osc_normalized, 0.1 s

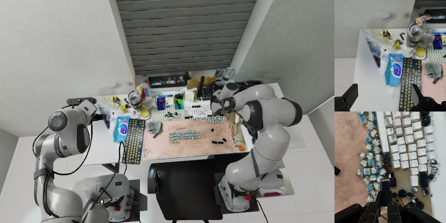R 515 -377 73, 1 -1 -100, 98 -20 1, 11. L 349 410 458, 48 1 -88, -1 -100 -1, 88. Camera -110 40 1320, 47 -2 -88, -7 -100 -2

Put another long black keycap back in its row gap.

[0.013, 0.000, -0.041, -0.001, -0.002, 0.008, 0.99, 0.000, 0.000, 0.000, 0.000, 0.000, 0.000, -0.99]
